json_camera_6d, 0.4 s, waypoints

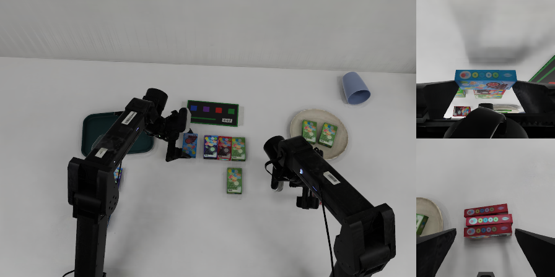R 324 131 857, 68 33 66, -18 94 -28, 87. L -61 19 947, 63 40 66, 5 -88 48, 81. Camera 883, 1 -48 -88
{"right": {"position": [0.324, 0.131, 0.857], "rotation": [0.712, -0.067, -0.699, -0.185, 0.943, -0.278], "gripper": 0.087}, "left": {"position": [-0.061, 0.019, 0.947], "rotation": [-0.772, 0.271, 0.575, 0.049, -0.877, 0.479], "gripper": 0.081}}

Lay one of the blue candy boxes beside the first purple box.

{"right": {"position": [0.327, 0.137, 0.856], "rotation": [0.699, -0.145, -0.700, -0.140, 0.932, -0.333], "gripper": 0.088}, "left": {"position": [-0.053, 0.012, 0.952], "rotation": [-0.719, 0.300, 0.626, 0.047, -0.879, 0.475], "gripper": 0.076}}
